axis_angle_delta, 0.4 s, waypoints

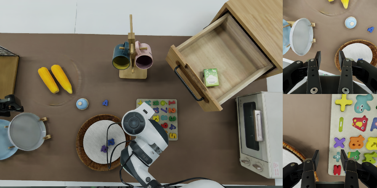R 454 12 48, -3 2 -100, 4 -100 -2, 48. L 497 408 352, -10 1 -99, 35 -94 -4, 40. Camera 481 -15 859, 15 0 -99, 1 -100 0

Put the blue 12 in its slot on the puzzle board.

right position: -7.8 9.6 2.6; rotation: -0.23 0.79 0.57 8.6; gripper: 4.7
left gripper: 4.0
